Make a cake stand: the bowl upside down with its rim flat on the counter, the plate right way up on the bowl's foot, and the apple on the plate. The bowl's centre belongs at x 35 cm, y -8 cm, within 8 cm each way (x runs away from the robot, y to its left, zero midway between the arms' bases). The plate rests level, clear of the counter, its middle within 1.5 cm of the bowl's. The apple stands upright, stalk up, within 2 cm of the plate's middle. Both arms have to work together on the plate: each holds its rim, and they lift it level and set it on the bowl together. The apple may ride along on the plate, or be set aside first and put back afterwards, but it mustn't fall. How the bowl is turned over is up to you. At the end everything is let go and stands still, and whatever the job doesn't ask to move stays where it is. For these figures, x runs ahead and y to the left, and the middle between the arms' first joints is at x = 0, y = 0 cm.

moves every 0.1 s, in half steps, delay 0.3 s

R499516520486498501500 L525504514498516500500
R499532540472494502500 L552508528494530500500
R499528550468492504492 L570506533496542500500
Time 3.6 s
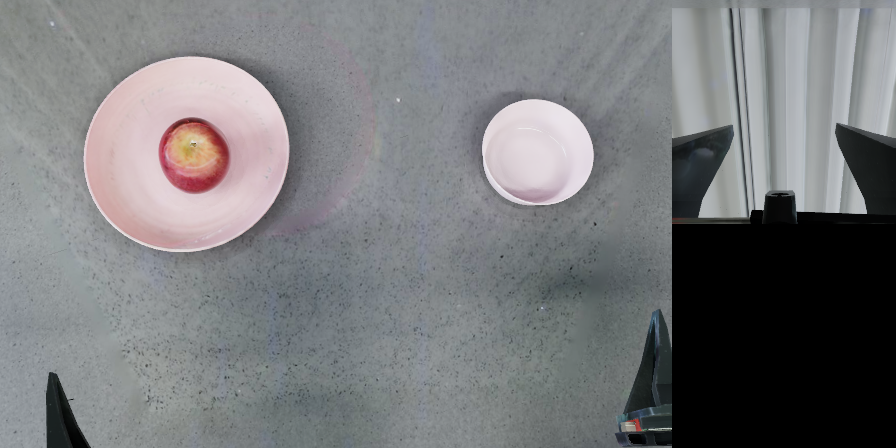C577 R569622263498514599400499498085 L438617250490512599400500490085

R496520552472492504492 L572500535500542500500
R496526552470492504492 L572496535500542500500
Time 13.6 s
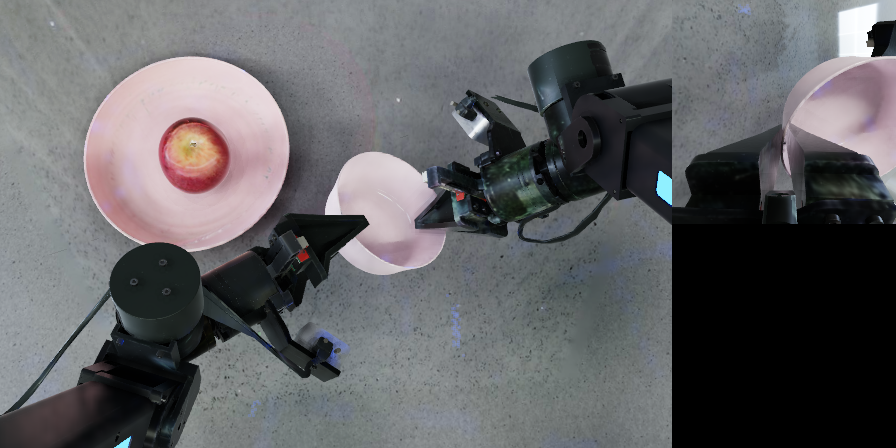C577 R519658287434574488425434503003 L503645283581530551528405512056

R504504500
R504504502
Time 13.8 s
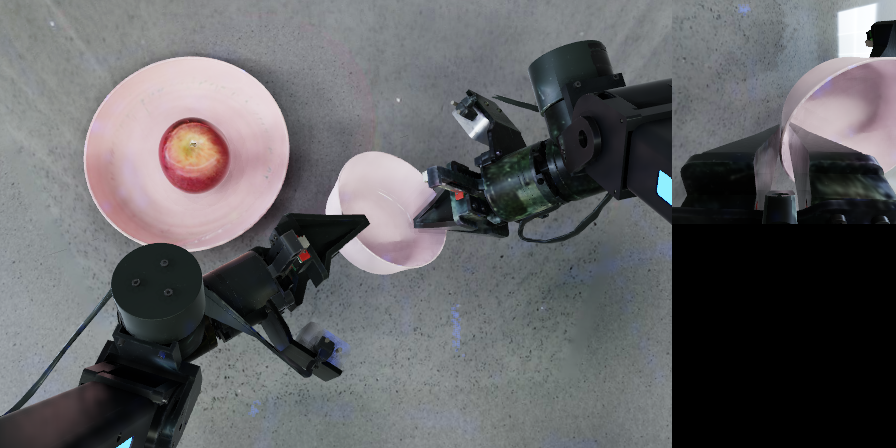C577 R518658287433573488426433503017 L503645283580531551528405513056

R504502502
R504502502
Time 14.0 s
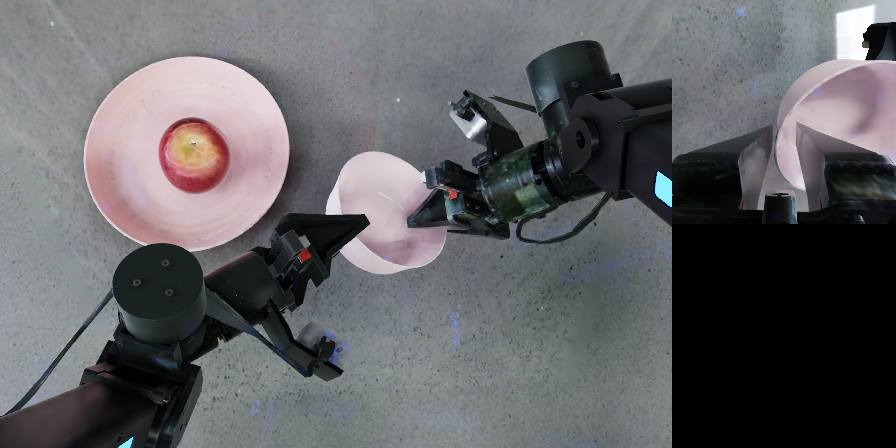C577 R518658287433573487426433503019 L503646283580531551528405513056

R522482505500502498515
R540462507500500498515
R552448508500500500507
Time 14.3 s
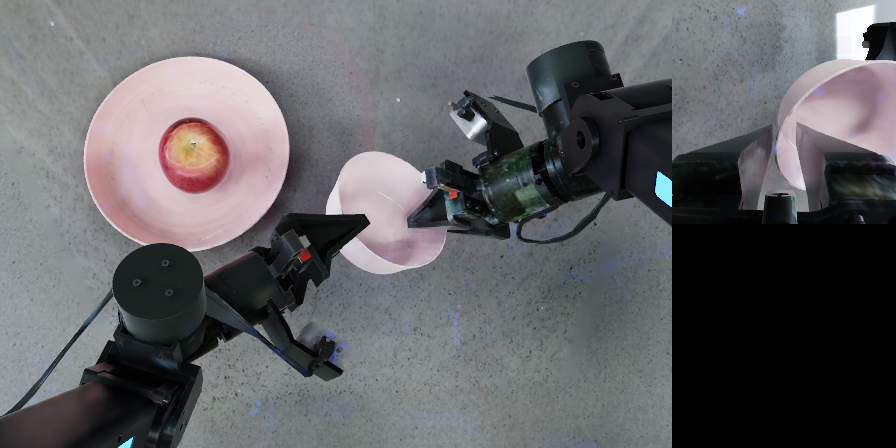C577 R518658287433573488426433503019 L503646283580531551528405513056

R550446503
R548448501 L500500500462486475490
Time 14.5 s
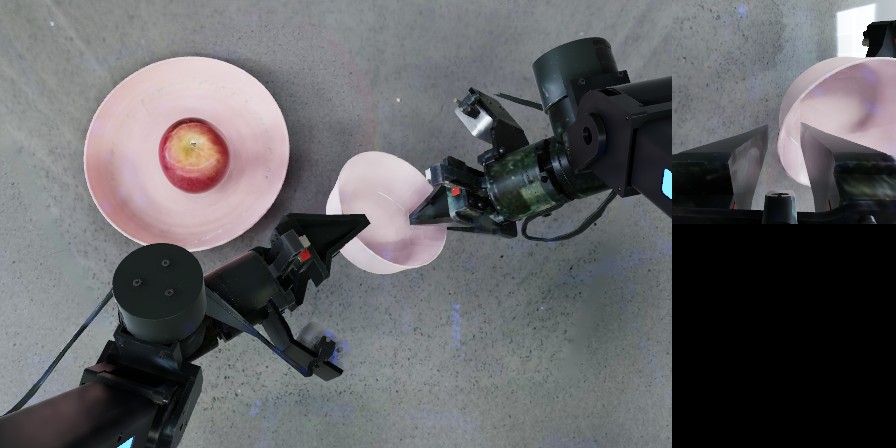C577 R522655288433574488425433504032 L503645283580531551528405513056

R546446501 L500500500423472451490
R542452501 L500500500400464435490
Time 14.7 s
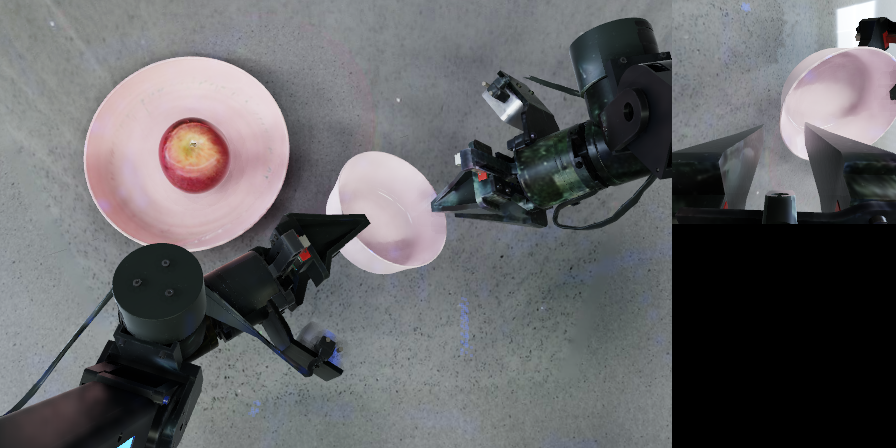C577 R527650289433574489426433504033 L503645283580531551528405513056

R536456498 L500500500394462433490
R520474495 L500498500392462431490
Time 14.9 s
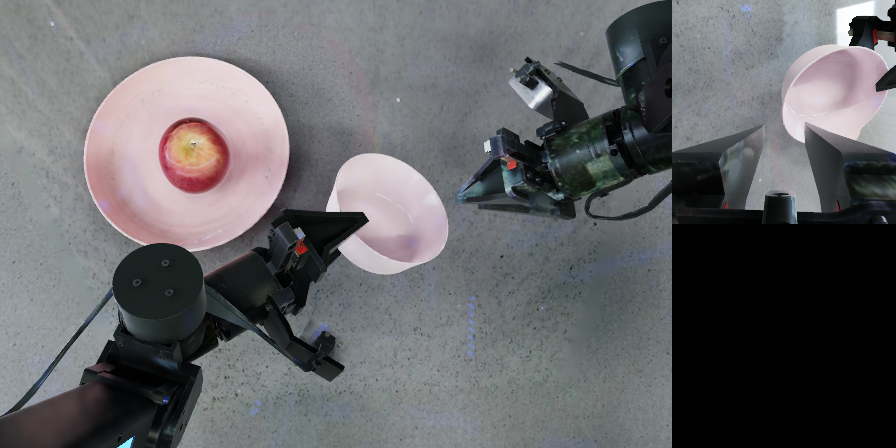C577 R531644290433574489426433504033 L503646283580530551513407535056

R508490495 L500498500392462431490
R500498494 L500498500392462431490
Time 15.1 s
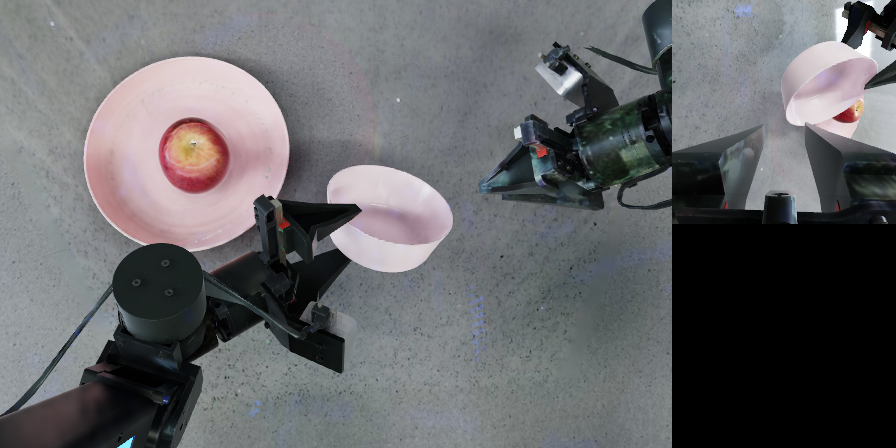C577 R535640291433574489426433504033 L503645283580530551489423563056

R500500498 L500498500392462433490
R498500498 L500498502392462433490
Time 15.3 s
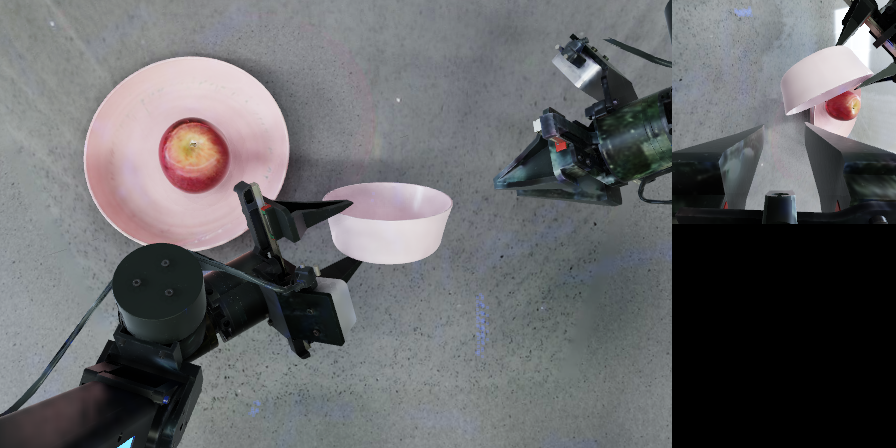C577 R536639291433573488426433504033 L503645283580530551466453581056

L500496502394462431490
L498496500394462431490
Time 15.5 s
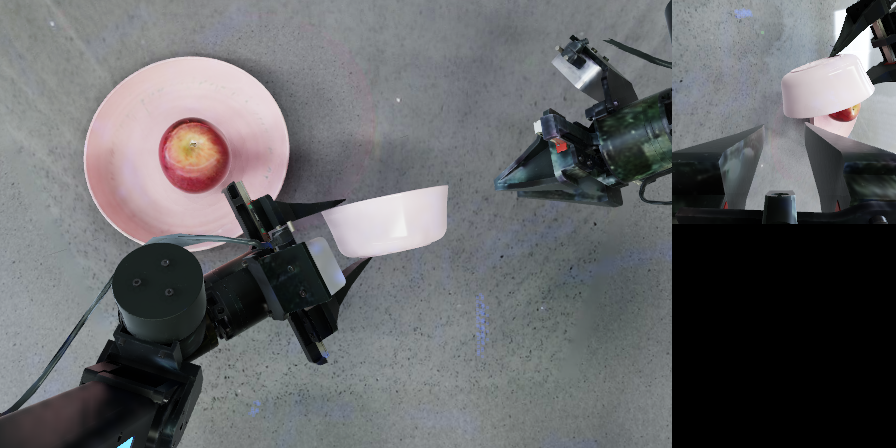C577 R536639291433573488426433504033 L503645283580530551449491585056

L500496500394462431490
L500498500394462431490
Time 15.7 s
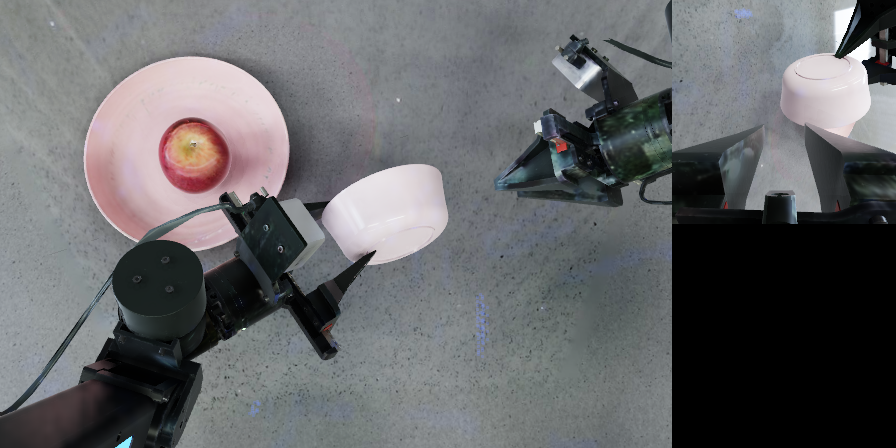C577 R536639291433573488426433504033 L503645284580530552441530575056

L500498502394462433490
L510522497423468459490
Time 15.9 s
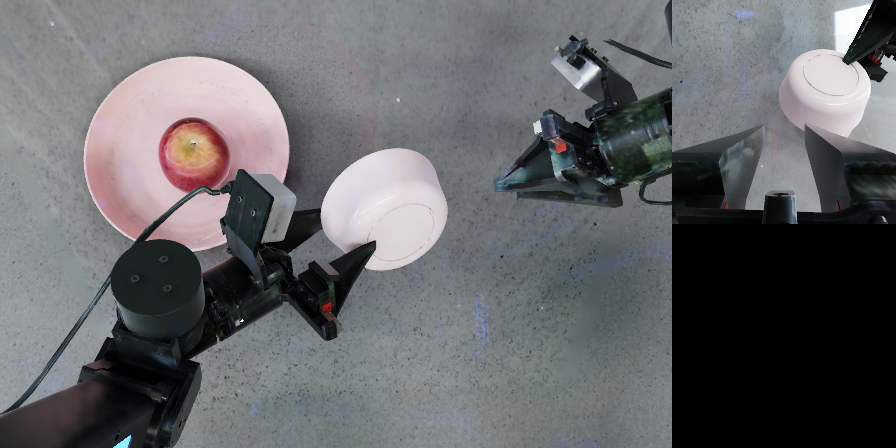C577 R536639290433573488426433504033 L503645284580530552443565551056

L523548490449474486490
L529564486462480503490
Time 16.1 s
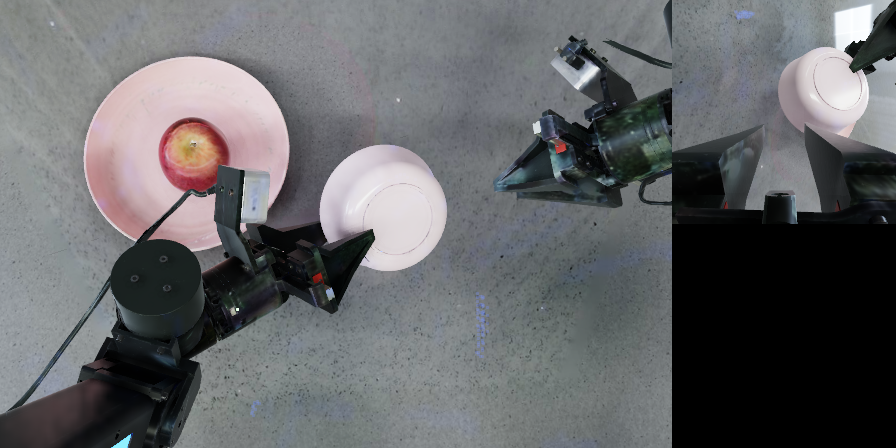C577 R536639290433573488426433503033 L503645284580530552456588518056

L527566488465480508490
L523566492467478508490
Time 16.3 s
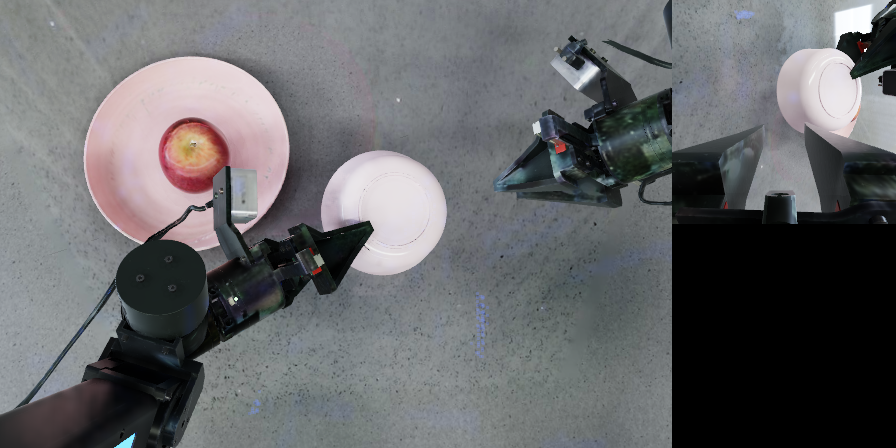C577 R536639290433573488426433503033 L505649283578534552461592497056

L523566490467478508490
L512554495480486507490
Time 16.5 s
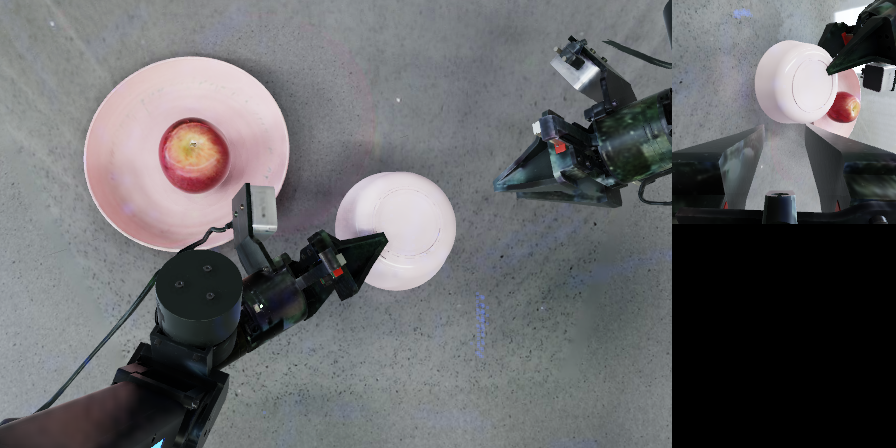C577 R536639290433573488426433503033 L508656280575542551460590484056

L502544500494492504490
L496526506
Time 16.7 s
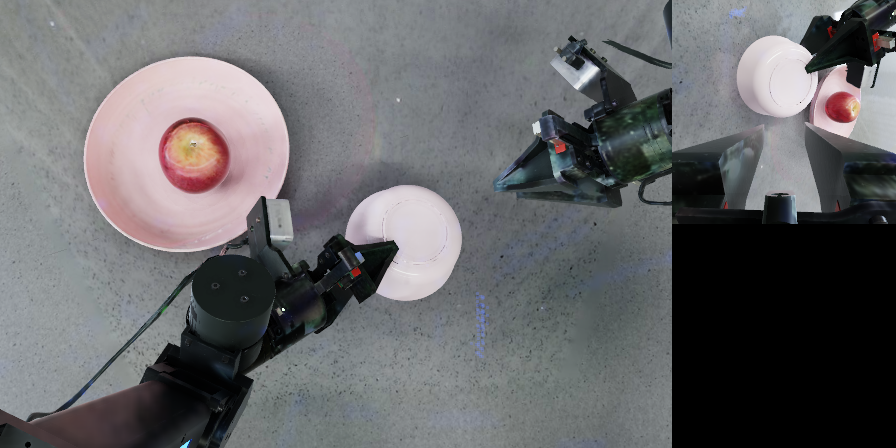C577 R536639290433573488426433503033 L511662279571549550460587472056

L497512508
L498506506504498504523
